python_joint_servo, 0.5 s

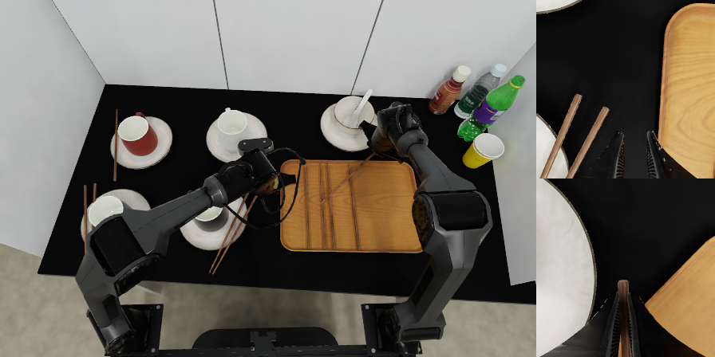R joints 7 116 -86 -12 53 58, 447 -317 53, 25 -15 -96, -72 -69 -8, 5. L joints -53 113 -92 12 62 -60, 317 -12 84, 26 -10 -96, 5 -99 11, 16. Camera -25 -16 832, 44 0 -90, 0 -100 0
right.servo_j([0.122, 2.021, -1.498, -0.208, 0.920, 1.005])
right.gripper.move(0.005)
left.servo_j([-0.921, 1.968, -1.613, 0.217, 1.090, -1.042])
left.gripper.move(0.016)

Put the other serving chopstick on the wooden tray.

right.servo_j([0.157, 1.946, -1.384, -0.138, 0.862, 0.598])
right.gripper.move(0.000)
left.servo_j([-0.710, 1.888, -1.563, 0.155, 1.133, -0.811])
